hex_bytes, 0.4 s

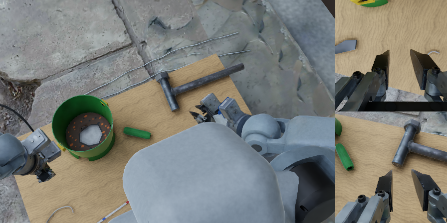R 83 1193 473, -50 71 50, 70 0 72, 26. L -341 1197 282, 10 99 10, 67 1 -74, 27. Camera 1481, 0 93 37, 100 0 0

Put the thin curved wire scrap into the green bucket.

800800800800800800C0E444A019B180474A7DFA80
